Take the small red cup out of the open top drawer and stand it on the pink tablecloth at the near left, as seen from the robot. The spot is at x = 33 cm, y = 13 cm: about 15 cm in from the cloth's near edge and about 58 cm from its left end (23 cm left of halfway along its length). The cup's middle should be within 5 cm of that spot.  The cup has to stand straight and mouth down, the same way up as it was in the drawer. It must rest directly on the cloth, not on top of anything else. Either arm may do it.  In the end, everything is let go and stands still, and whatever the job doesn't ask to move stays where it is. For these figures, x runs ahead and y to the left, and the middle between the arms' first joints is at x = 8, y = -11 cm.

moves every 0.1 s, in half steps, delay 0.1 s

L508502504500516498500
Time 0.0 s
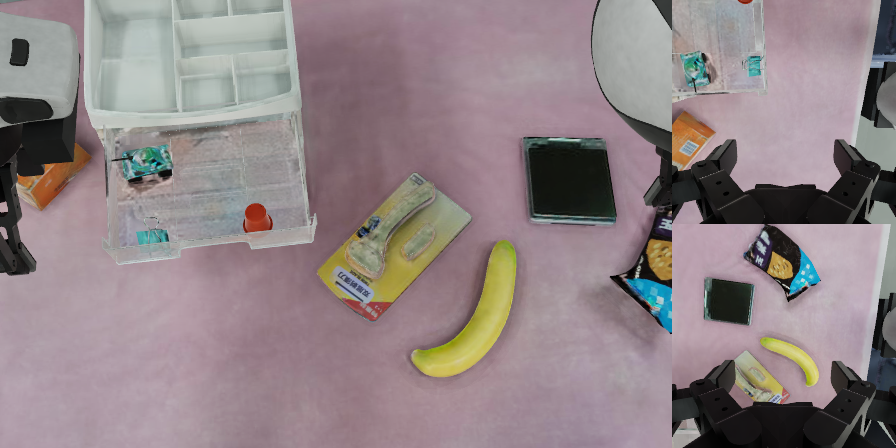C564 R563639335502600500510499401085e572555218 L436643322499600495512495401085e447554208

L517504509498534494500
L529508518498548492492
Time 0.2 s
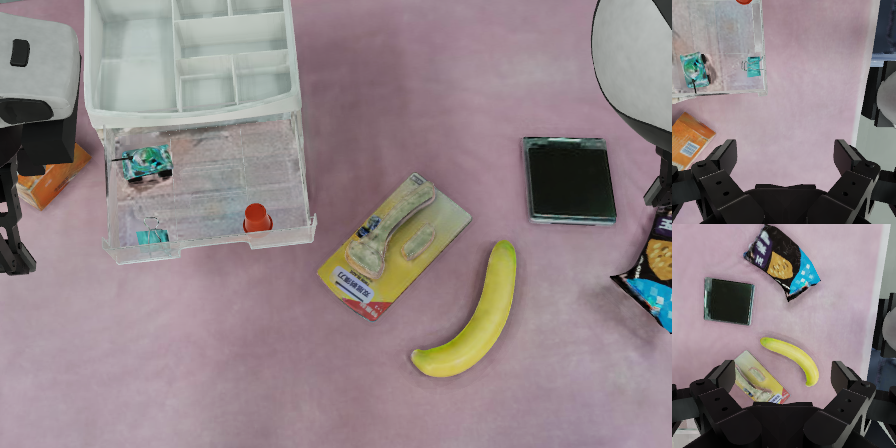C564 R563639335502600500510499401085e572555218 L436643322499600495509495400085e447554208

L539510524499554490492
L546514531497558488490
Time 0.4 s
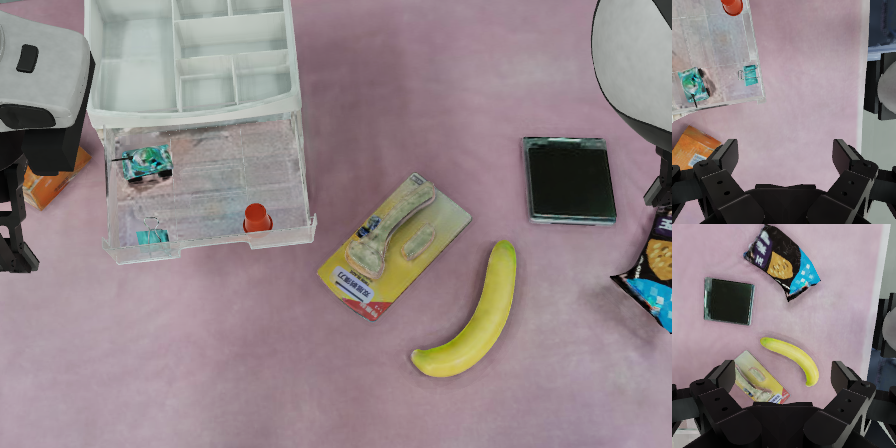C564 R563639335502600500510499401085e572555218 L438643323500600495497495400080e445554209

L552518537497558488500
L556520541497558488492
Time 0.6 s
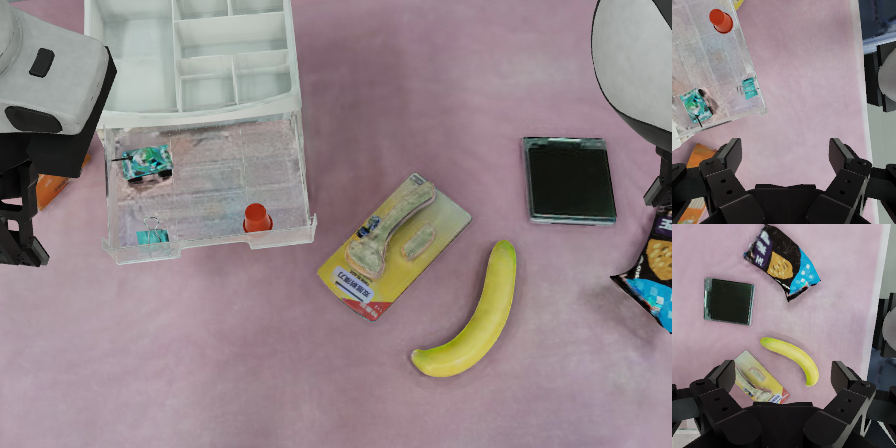C564 R563639335502600500510499401085e572555218 L441643324501600494482495402075e443553211

L557522544497558486500
L557522544497558486493
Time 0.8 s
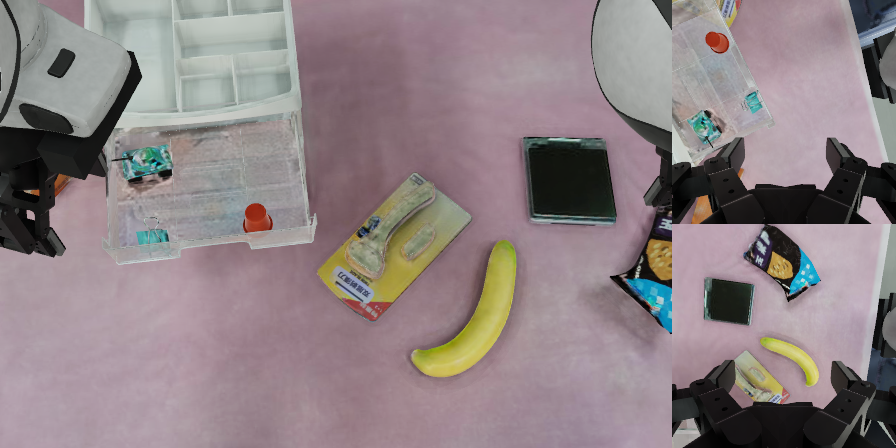C564 R563639335502600500510499401085e572555218 L445644326502600493468494405070e441551214

L557522544497558486500
L555522543497558486492
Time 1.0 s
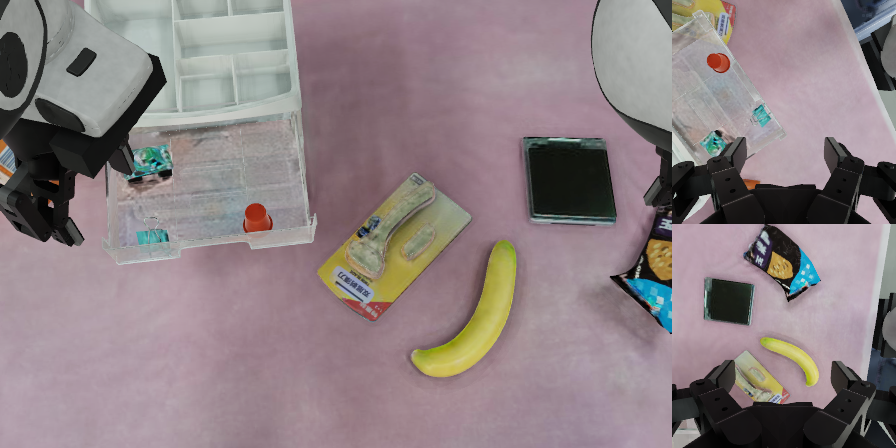C564 R563639335502600500510499401085e572555218 L449646328504600492455495411067e440550218

L555524543497558486500
L555524543497558486493
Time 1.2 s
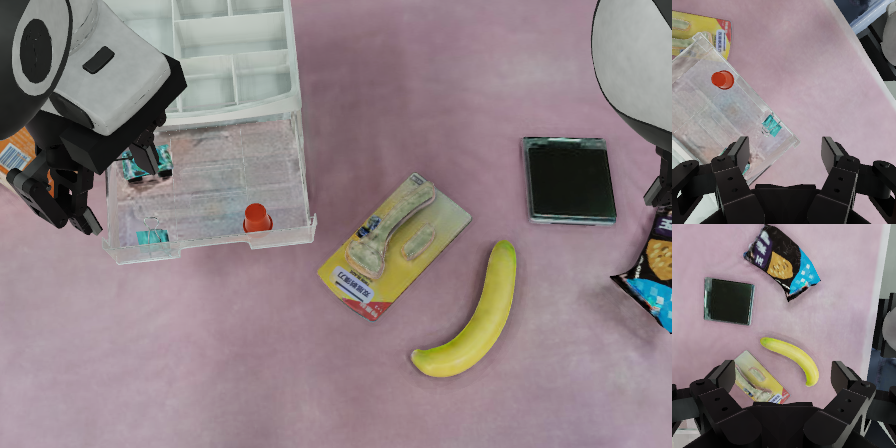C564 R563639335502600500510499401085e572555218 L453647331505599491442496419062e439549222

L558526542497558488500
L558528542497558488493
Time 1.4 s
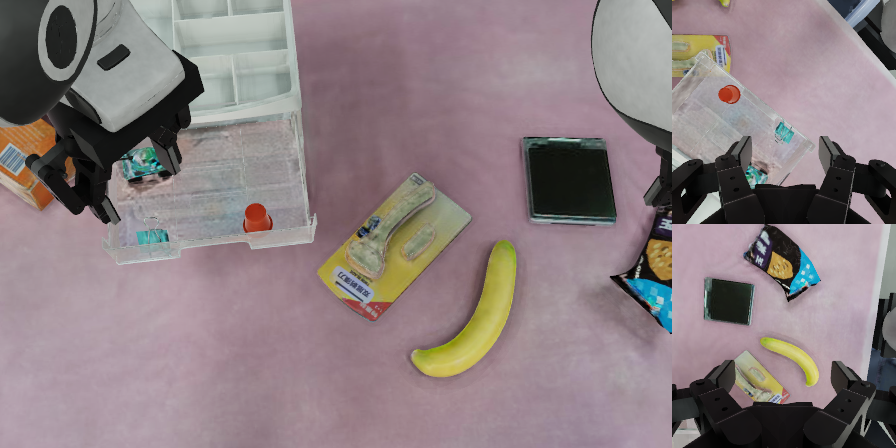C564 R563639335502600500510499401085e572555218 L457648333506599489431497428058e439548226

L558528542497558488500
L558530542497558486493
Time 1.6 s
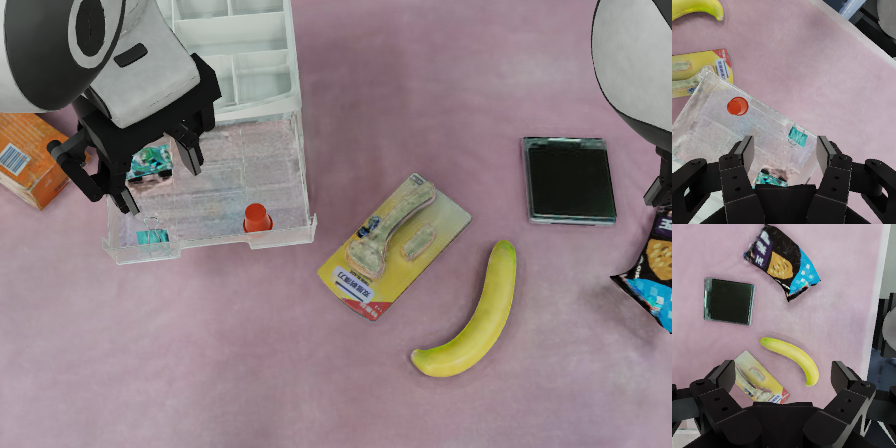C564 R563639335502600500510499401085e572555218 L461650335507599488421498439054e439547231

L556532541497558486500
L554536539497558486492
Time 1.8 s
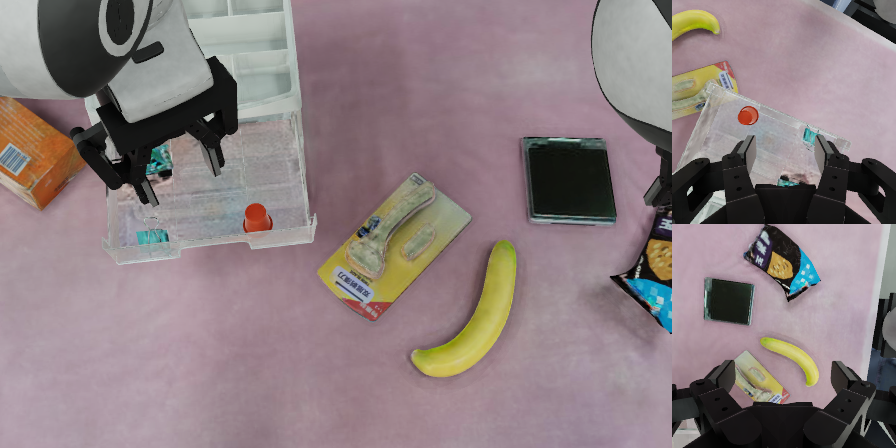C564 R563639335502600500510499401085e572555218 L465651337508599486413500451051e440547236

L554538537499558488500
L538530530499542490500
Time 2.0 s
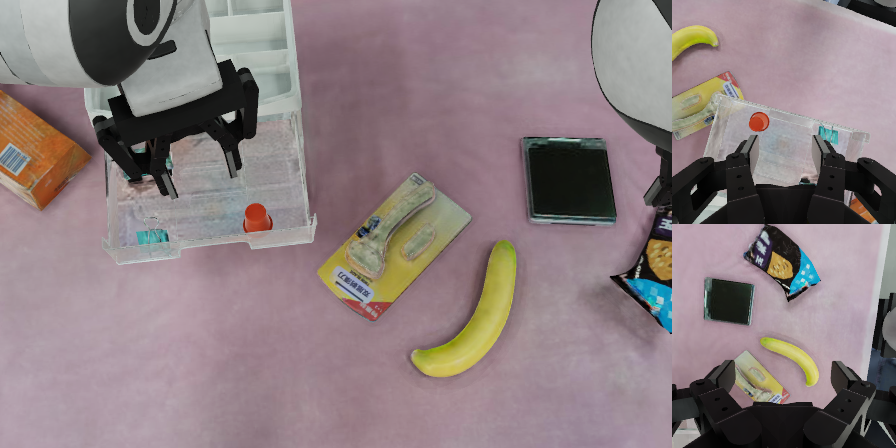C564 R563639335502600500510499401085e572555218 L469653339508598484407502465046e441546240

L534532526499538490500
L531530524499536490500
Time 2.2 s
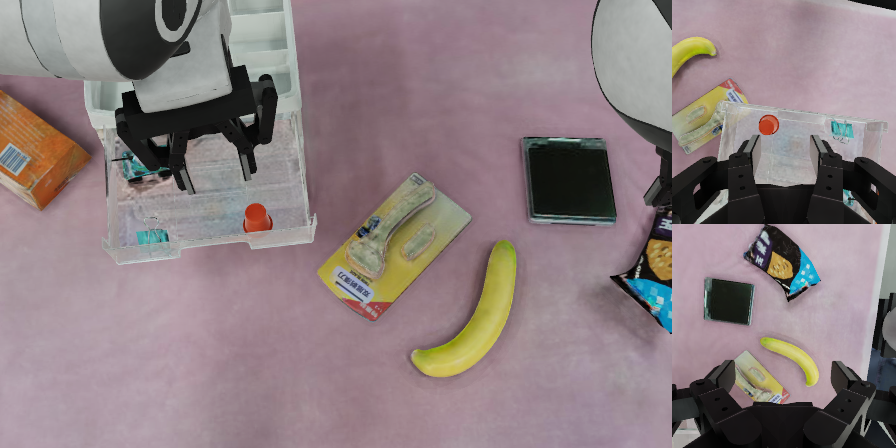C564 R563639335502600500510499401085e572555218 L472656341508598483403503475044e442546244

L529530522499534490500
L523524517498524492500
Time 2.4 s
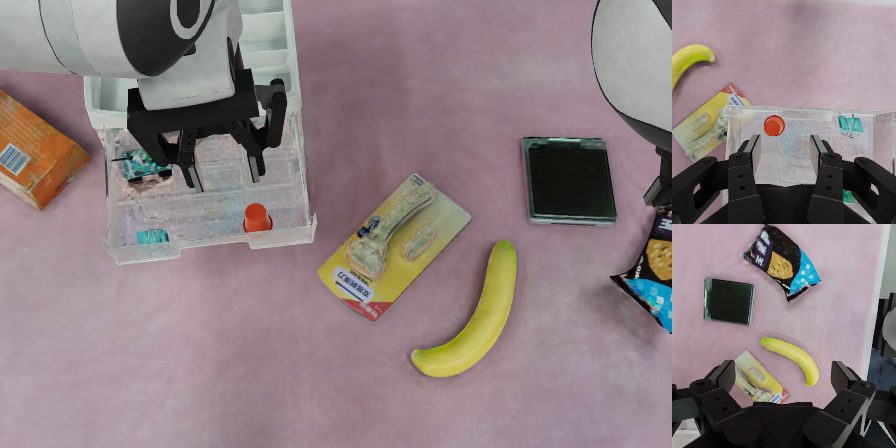C564 R563639335502600500510499401085e572555218 L473657341508598481401505484044e443546247

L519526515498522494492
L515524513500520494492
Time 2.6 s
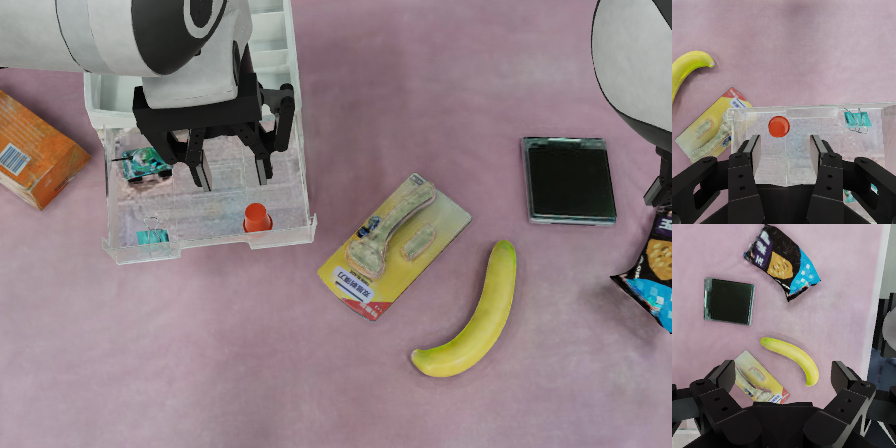C564 R563639335502600500510499401085e572555218 L475659342508598480401506490043e444546249

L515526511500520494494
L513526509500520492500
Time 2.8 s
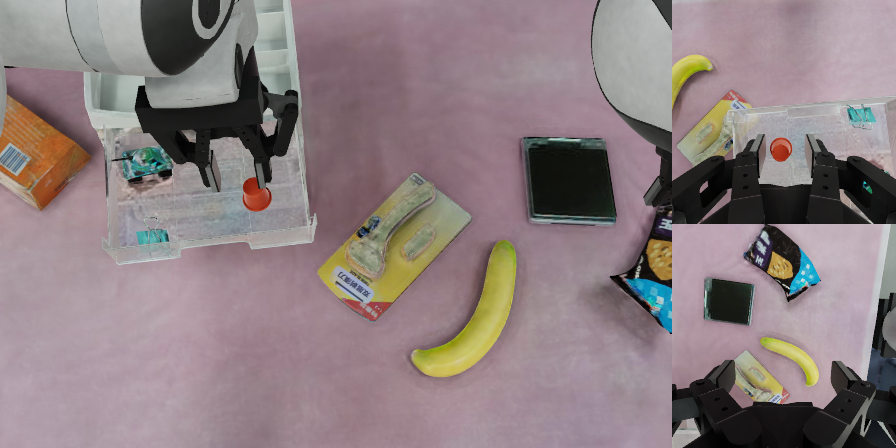C564 R563639335502600500510499401085e572555218 L476660342507598480400506495036e444547250

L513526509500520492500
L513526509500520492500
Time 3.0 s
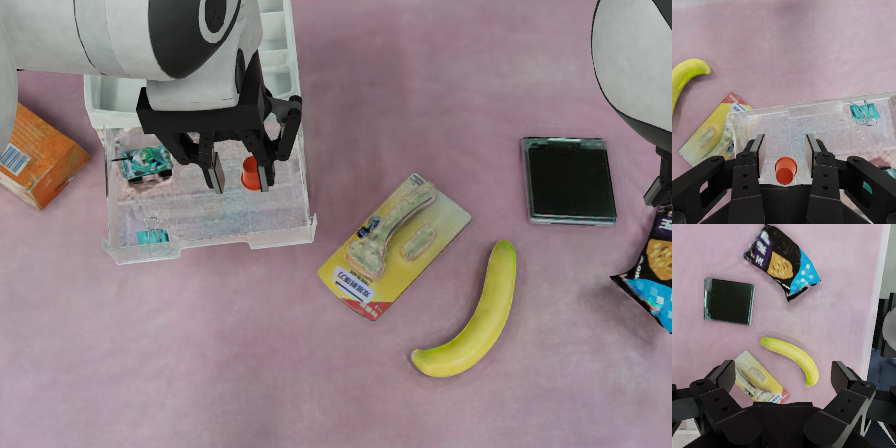C564 R563639335502600500510499401085e572555218 L476661343507598479400507500036e445547251

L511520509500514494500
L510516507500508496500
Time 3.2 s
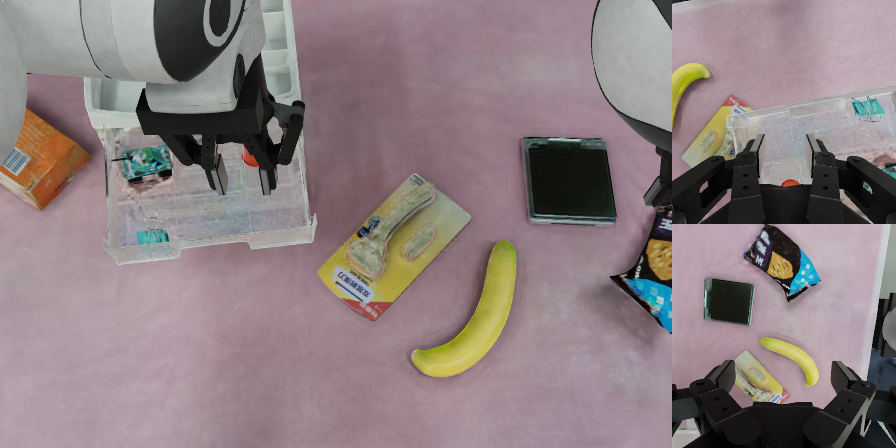C564 R563639335502600500510499401085e572555218 L477663343507598479400508504036e445547252

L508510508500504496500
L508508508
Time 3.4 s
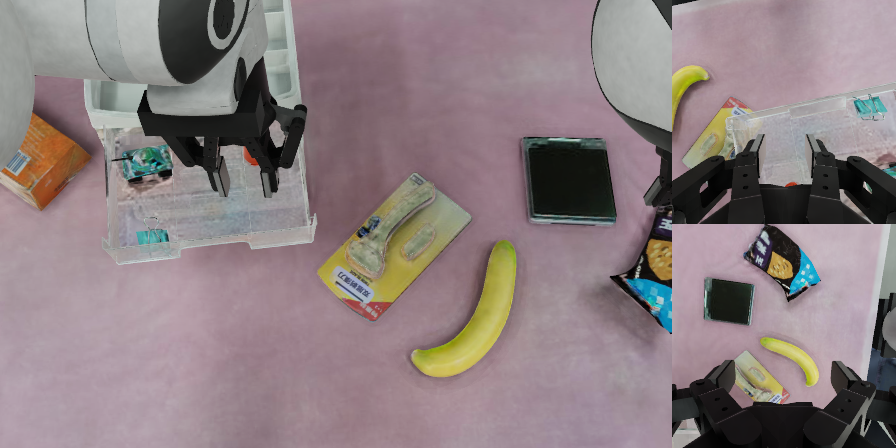C564 R563639335502600500510499401085e572555218 L477663343507597479401508506036e445547253

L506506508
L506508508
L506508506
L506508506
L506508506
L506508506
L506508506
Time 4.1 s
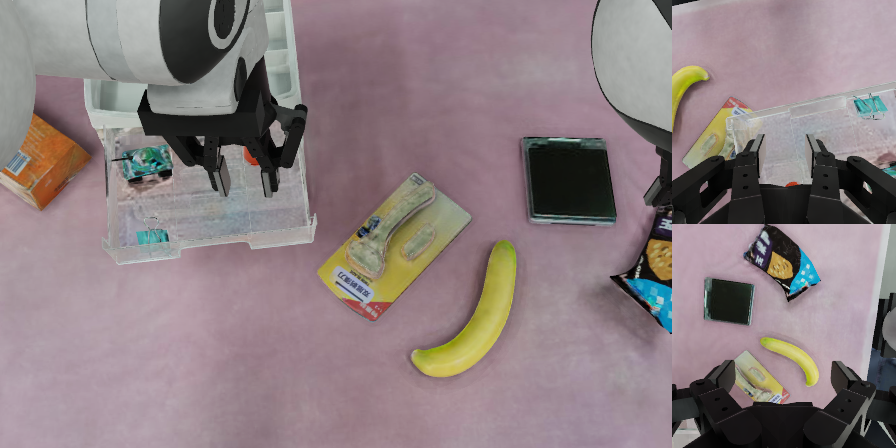C564 R563639335502600500510499401085e572555218 L477663343507597479401508506036e445547253

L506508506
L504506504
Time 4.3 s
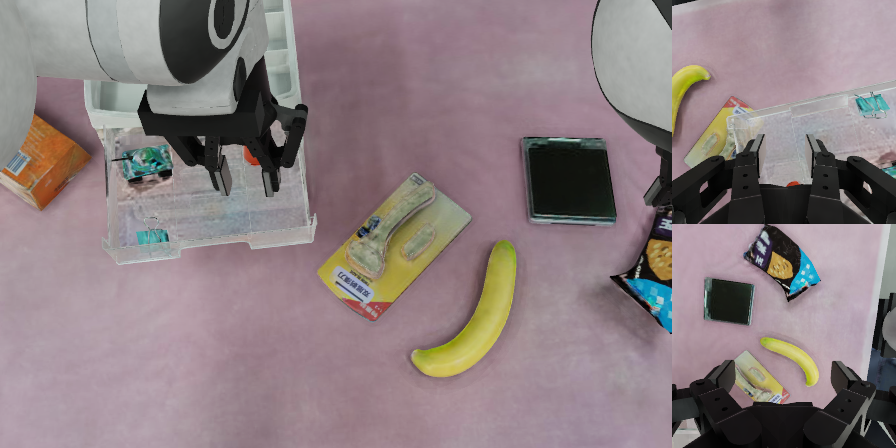C564 R563639335502600500510499401085e572555218 L477664343508597479401509507036e445547253

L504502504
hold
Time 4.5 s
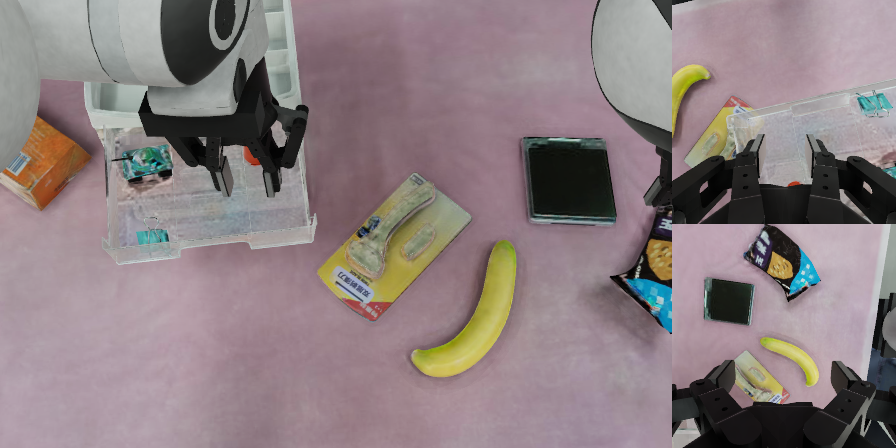C564 R563639335502600500510499401085e572555218 L477664343508597479401510507036e446547254

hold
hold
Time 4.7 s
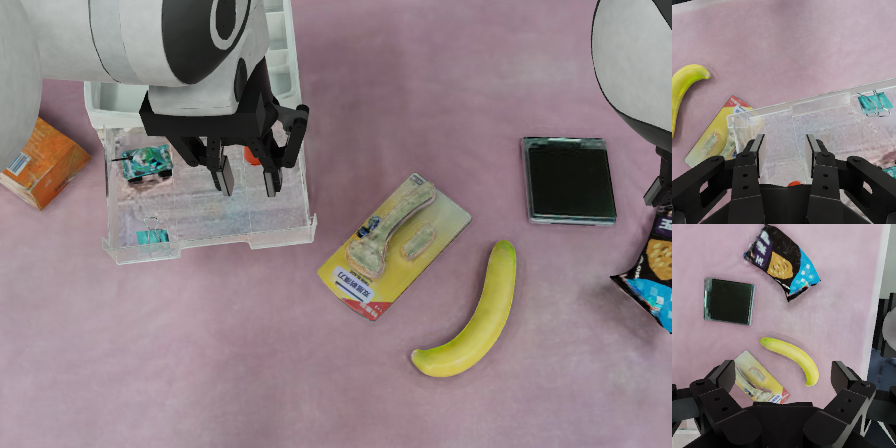C564 R563639335502600500510499401085e572555218 L478664344508597479401510507036e446547254

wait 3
L500498502514502497500
L500494502528502496500
L496492500540504494500
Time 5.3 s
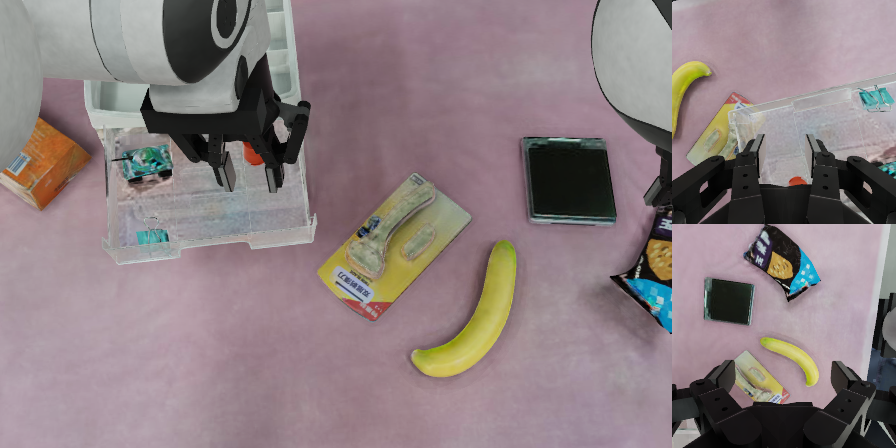C564 R563639335502600500510499401085e572555218 L478664345509598482401510508036e446547254

L493486488546504495500
L487482483550504495500
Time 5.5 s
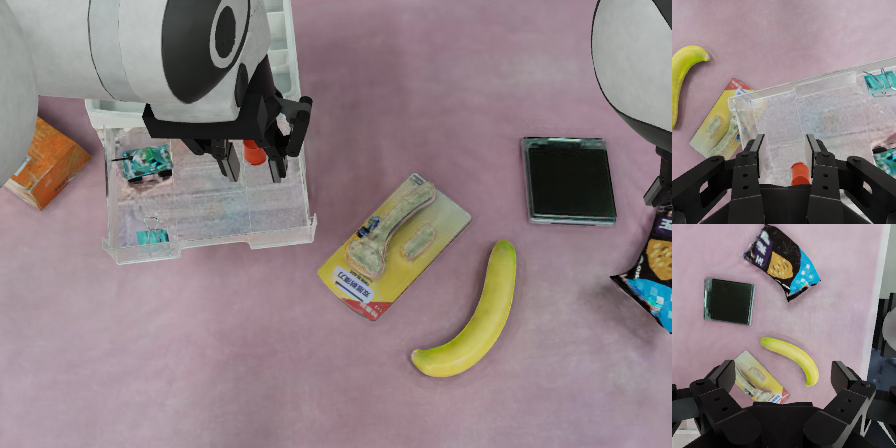C564 R563639335502600500510499401085e572555218 L479665348511599491401512509036e445547251

L483480483550506495500
L479484485552506497500
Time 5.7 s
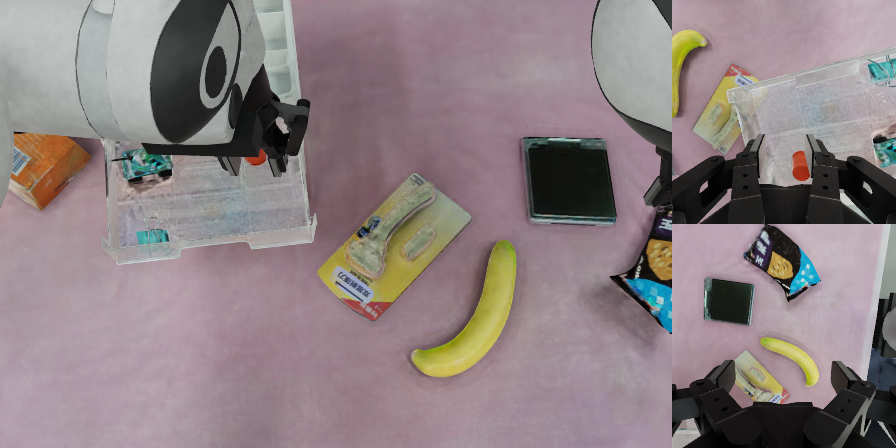C564 R563639335502600500510499401085e572555218 L479664349513599503401513510036e443546246

L479488487552506497500
L477494489552506497500
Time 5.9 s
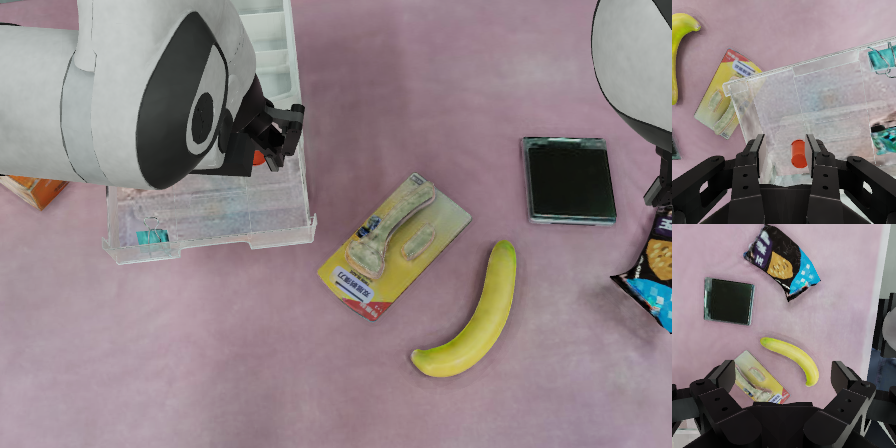C564 R563639335502600500510499401085e572555218 L478663351515598516402513513036e440546241

L477498491550506497500
L479502491548506497500
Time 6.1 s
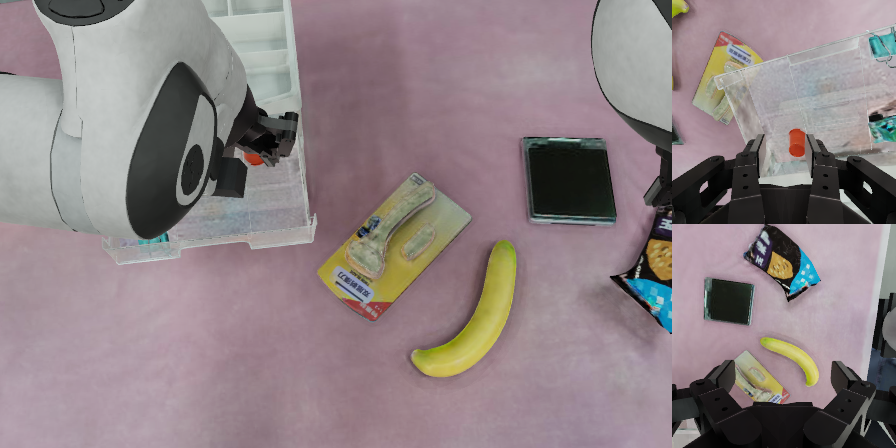C564 R563639335502600500510499401085e572555218 L477662352517595528402513515036e439546238

L478504493544506499500
L483504491536506498500
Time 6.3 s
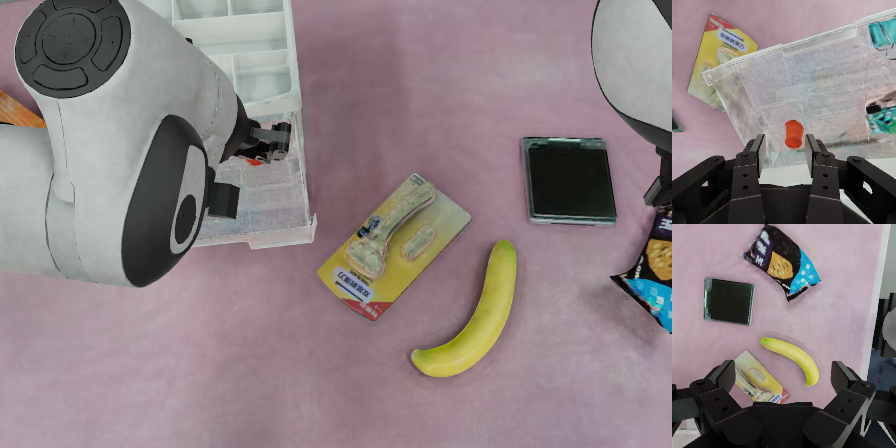C564 R563639335502600500510499401085e572555218 L476663353518590539402512517036e438547237

L489506489534506498500
L495510490534506496500
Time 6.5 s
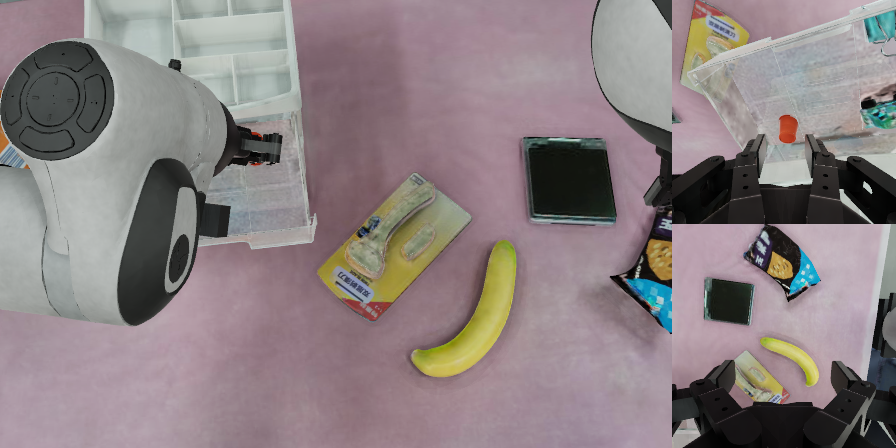C564 R563639335502600500510499401085e572555218 L474663353519586548402511519036e438547237

L499514490532506498500
L501518488520504499500
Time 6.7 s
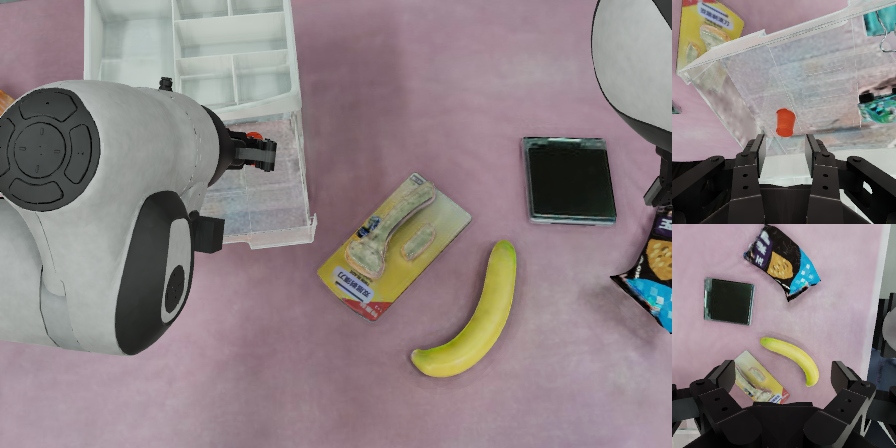C564 R563639335502600500510499401085e572555218 L473663354520581555403510521036e437547239

L505514488510504501500
L507508490504504500500
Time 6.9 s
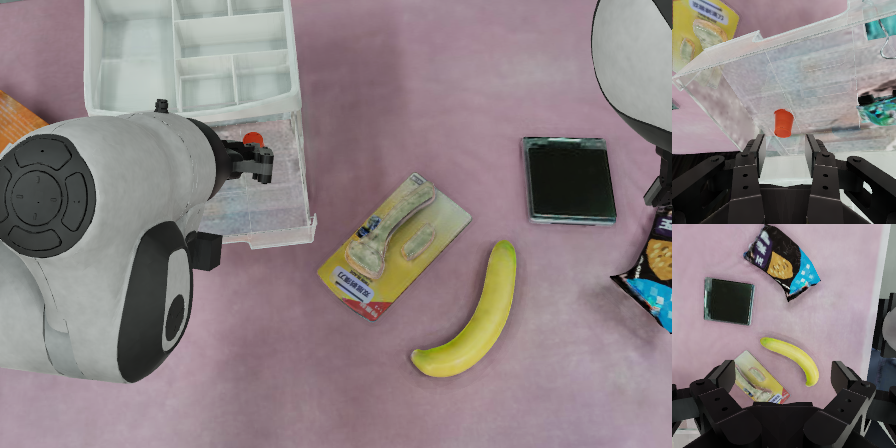C564 R563639335502600500510499401085e572555218 L473664353520578559403509521036e437546242

L506502492
L504500492
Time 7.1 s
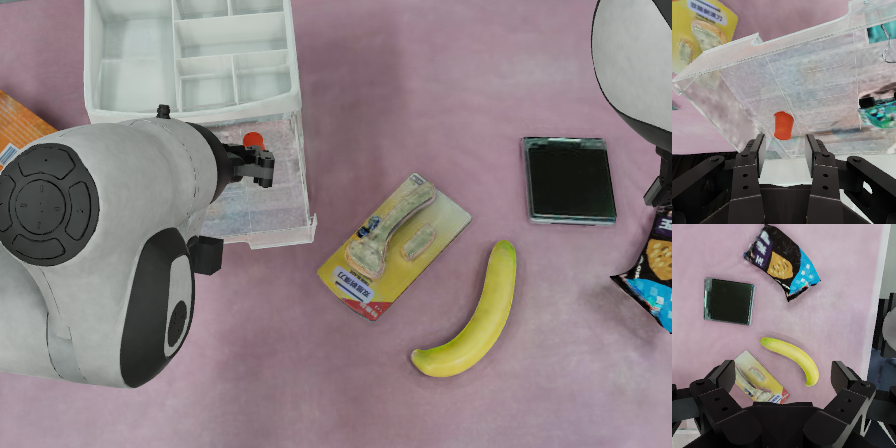C564 R563639335502600500510499401085e572555218 L473665353520578560403509522036e437546243

L504500492
L505500490
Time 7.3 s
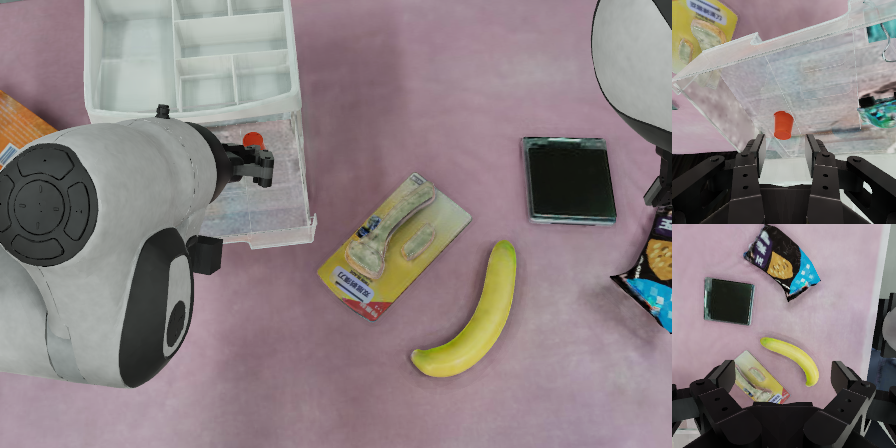C564 R563639335502600500510499401085e572555218 L473665354520577560403509522036e437546243

L507500490
L507500490
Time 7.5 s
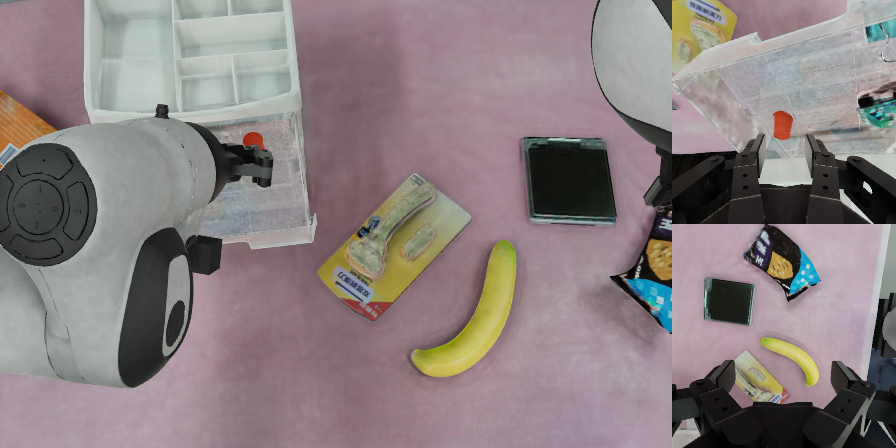C564 R563639335502600500510499401085e572555218 L473665354520577560403509522036e437546243

L507500490
L507500490
L507500490
L507500490
L505500490
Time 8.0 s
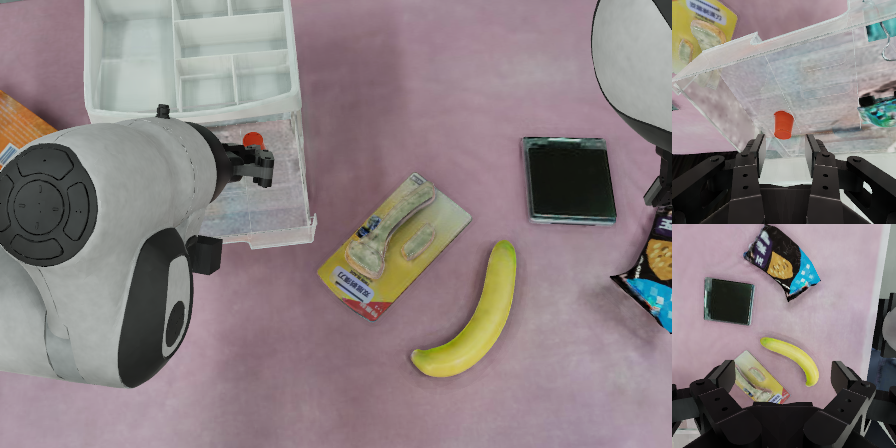C564 R563639335502600500510499401085e572555218 L473665354521577560403508522036e437546243

L502502492
L500500494
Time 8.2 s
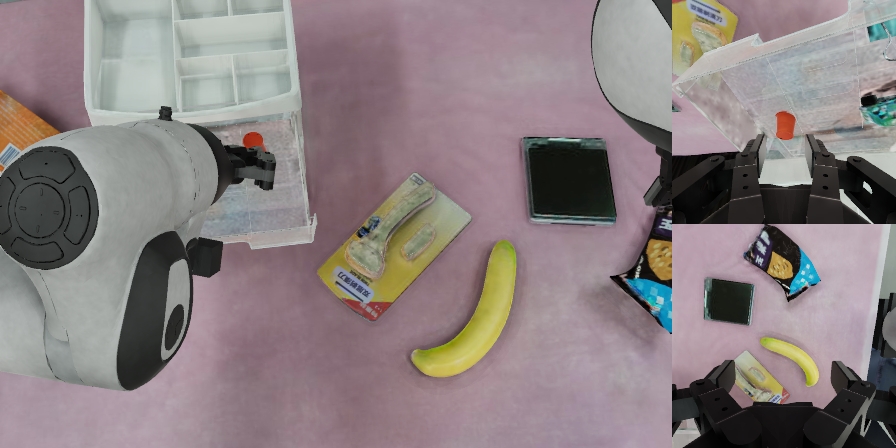C564 R563639335502600500510499401085e572555218 L474665353521577560403508524036e437546243

L500500494
L502500496
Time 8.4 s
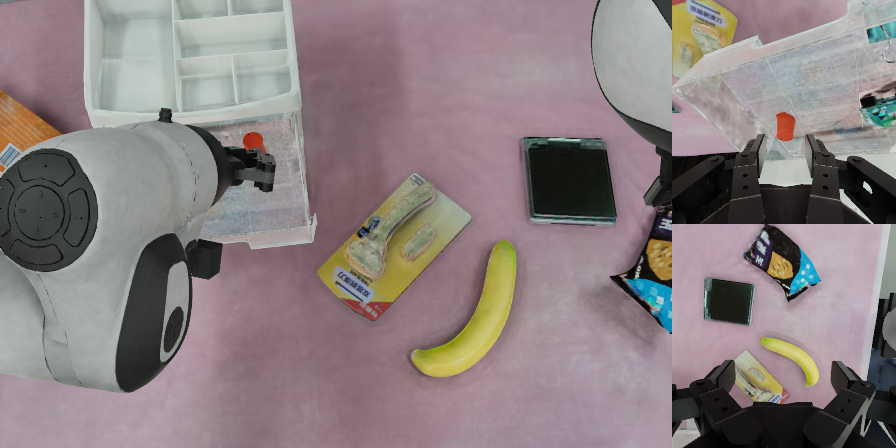C564 R563639335502600500510499401085e572555218 L474665353521577560403508524036e437546243

L502498496
L502498496
L502498496
L502498496
L502498496
L502498496
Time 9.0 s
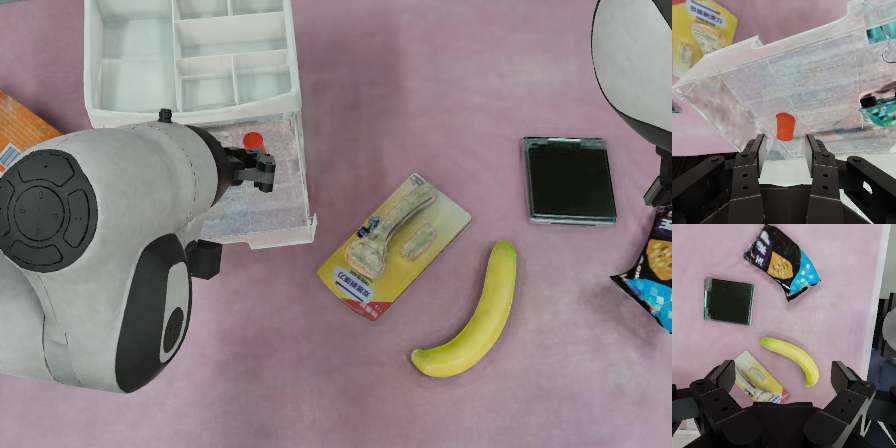C564 R563639335502600500510499401085e572555218 L474665353521577560403508524036e437546243

L502498496
hold
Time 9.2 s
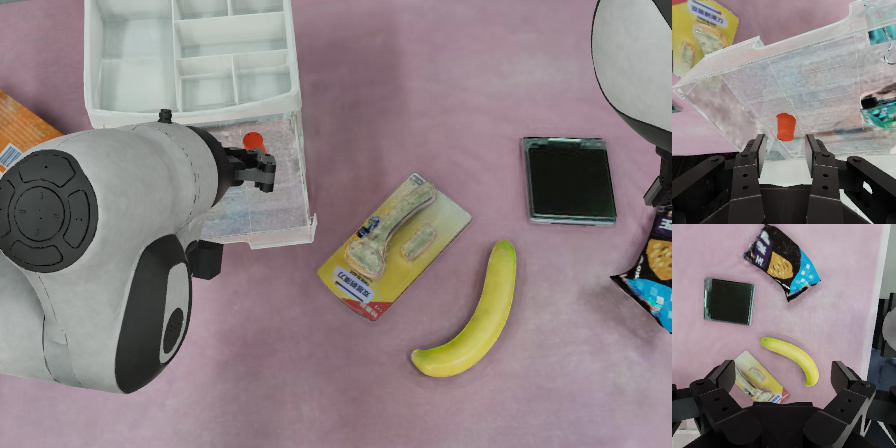C564 R563639335502600500510499401085e572555218 L474665353521577560403508523036e437546243

hold
hold
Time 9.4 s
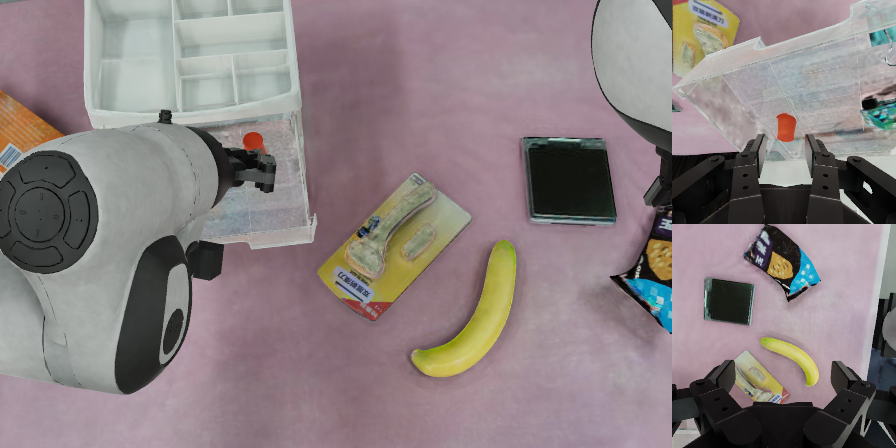C564 R563639335502600500510499401085e572555218 L474665353521577560403509523036e437546243

hold
L502504506500500500505
L501512514500500500505
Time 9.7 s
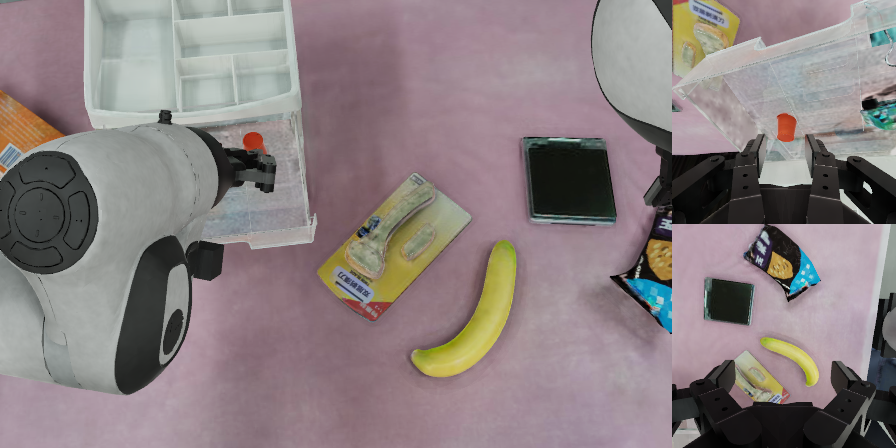C564 R563639335502600500510499401085e572555218 L474665353521577560403509523037e437546243

L503522522
L502532528
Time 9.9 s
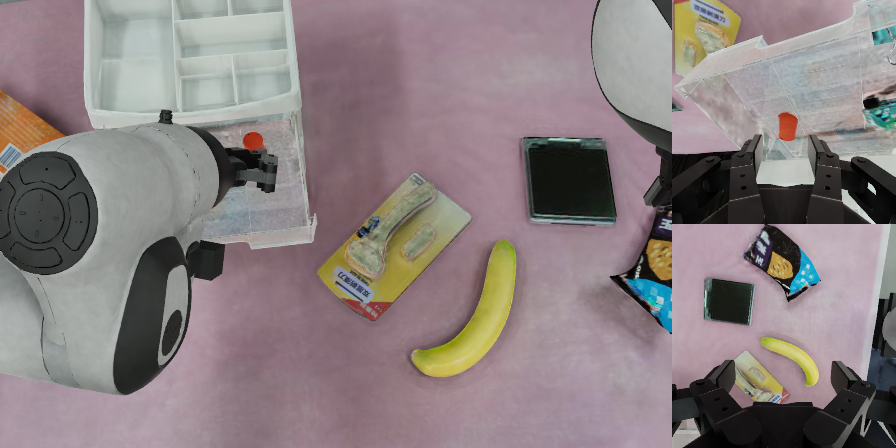C564 R563639335502600500510499401085e572555218 L474665353522577560403509523041e437547244

L504538534
L506542540
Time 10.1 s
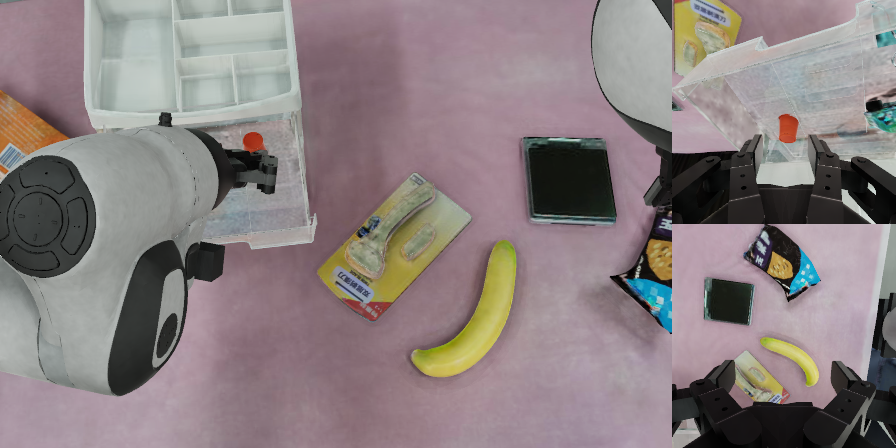C564 R563639335502600500510499401085e572555218 L474666353523576560403510523041e437547246

L504532538
L504532538
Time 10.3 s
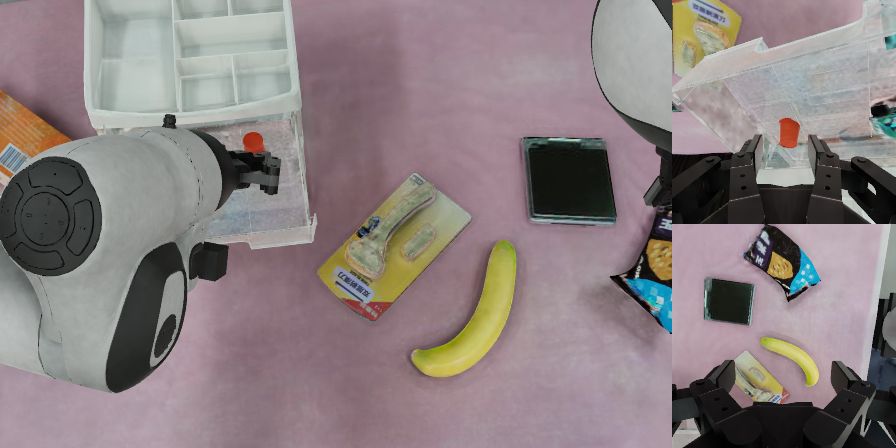C564 R563639335502600500510499401085e572555218 L475668354523577560403511524041e438547250

L502528538
L502528536
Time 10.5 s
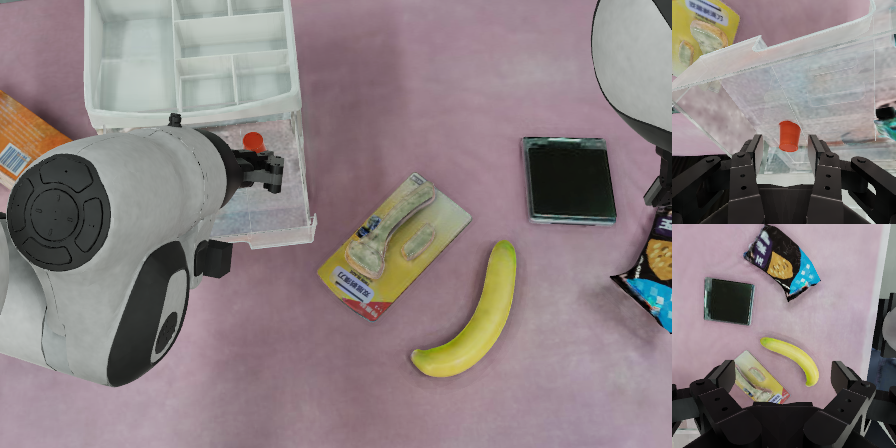C564 R563639335502600500510499401085e572555218 L476670355523577560403511523041e440547253

L498524532
L498522532
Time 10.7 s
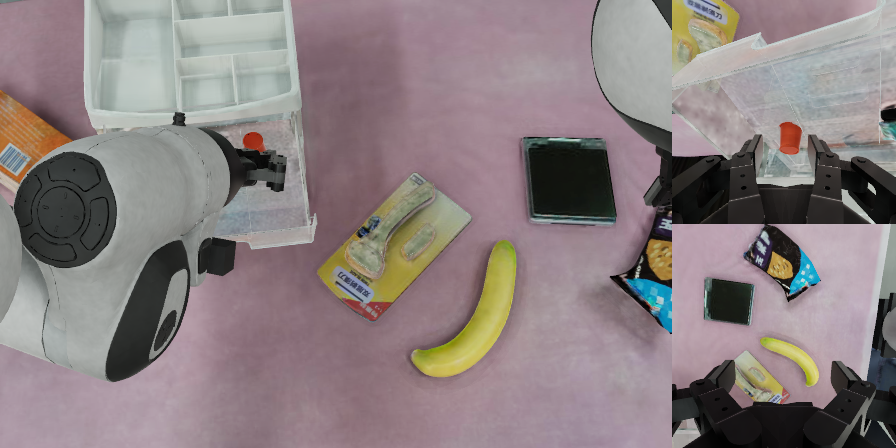C564 R563639335502600500510499401085e572555218 L476671356523577560403511523041e441547256

L498522532
L500524532
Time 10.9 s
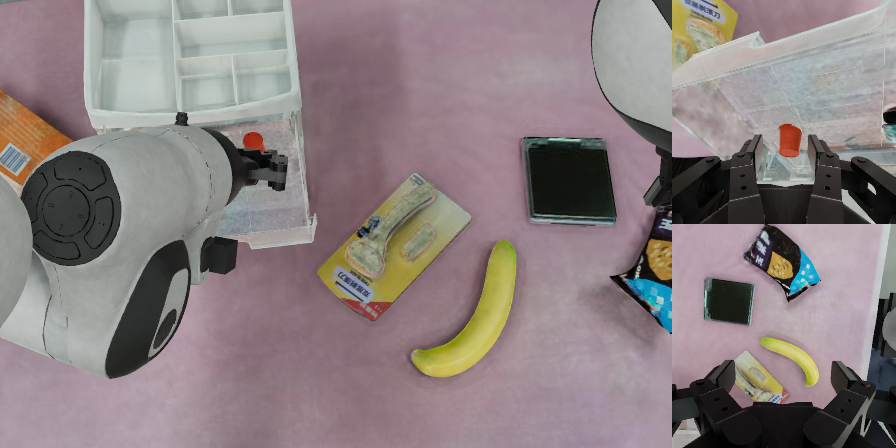C564 R563639335502600500510499401085e572555218 L476672357523577560403511523041e443547257

L500524534
L498520530
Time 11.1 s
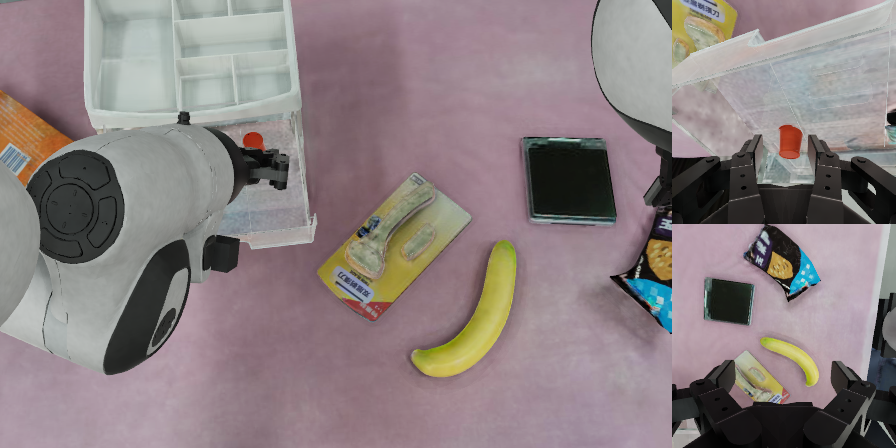C564 R563639335502600500510499401085e572555218 L477673358523577560403511523041e444548259

L496516528
L495512524
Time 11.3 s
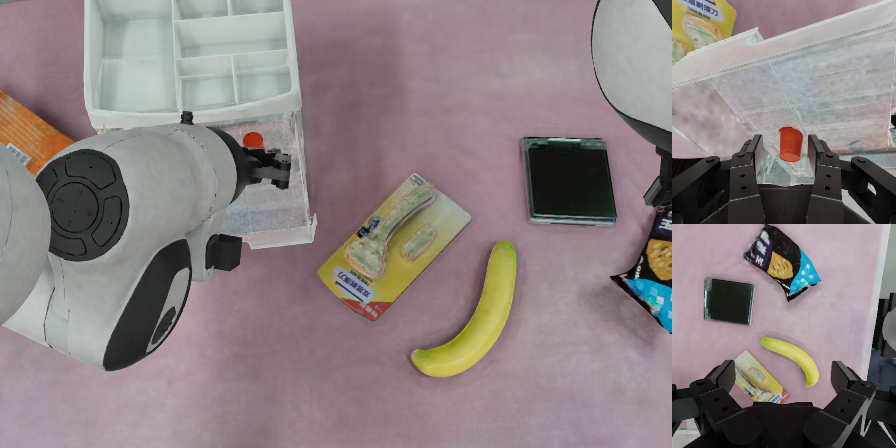C564 R563639335502600500510499401085e572555218 L477674358523577560403511523041e445548260

L495510522
L495510520
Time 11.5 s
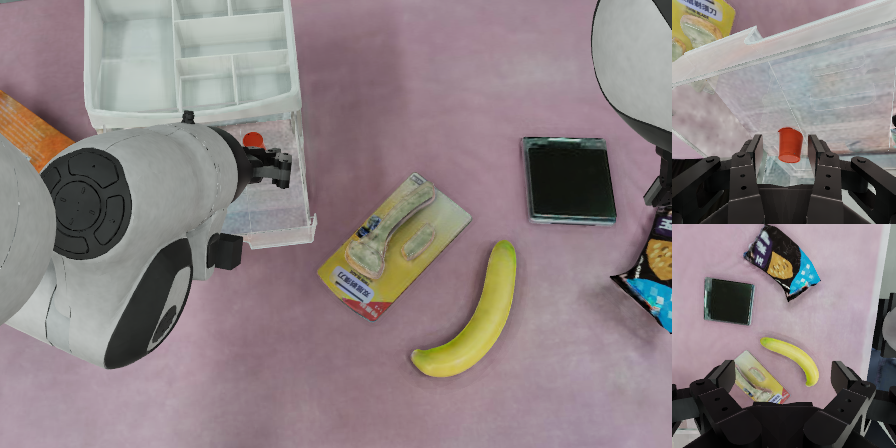C564 R563639335502600500510499401085e572555218 L477674359523577560403511523041e446548261

L495508520
L495508520
L495508520
L495508520
L495508520
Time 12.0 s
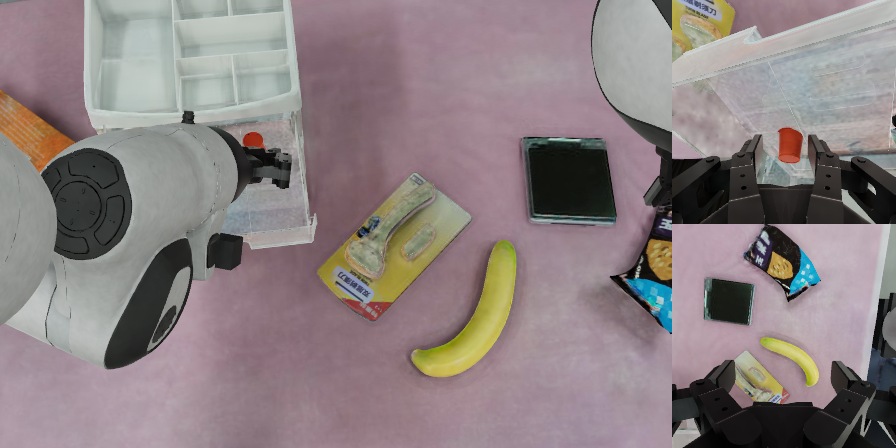C564 R563639335502600500510499401085e572555218 L477674359523577560403510523041e446548261

L497508518
L497508514
